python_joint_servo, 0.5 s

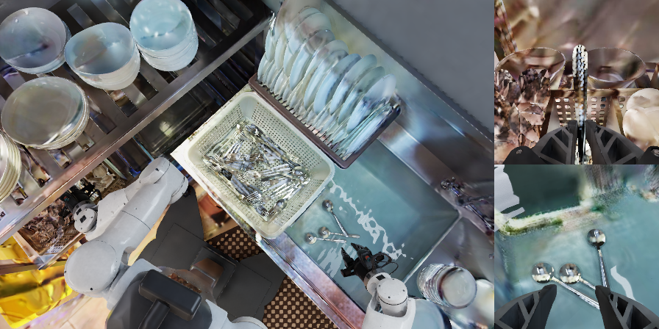R joints 23 9 -45 -90 43 10 51, 353 -427 181, 38 45 -81, 77 -64 0, 37. L joints 16 -93 129 -127 68 -13 -58, 98 574 163, 22 85 -49, 97 -26 -2, 7. Camera 233 -88 1367, 19 9 -98, 45 -89 0
right.servo_j([0.404, 0.150, -0.778, -1.566, 0.744, 0.170, 0.890])
right.gripper.move(0.037)
left.servo_j([0.277, -1.628, 2.249, -2.223, 1.189, -0.232, -1.019])
left.gripper.move(0.007)

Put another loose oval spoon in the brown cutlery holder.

left.servo_j([0.258, -1.564, 2.354, -2.130, 1.480, -0.080, -0.887])
left.gripper.move(0.000)
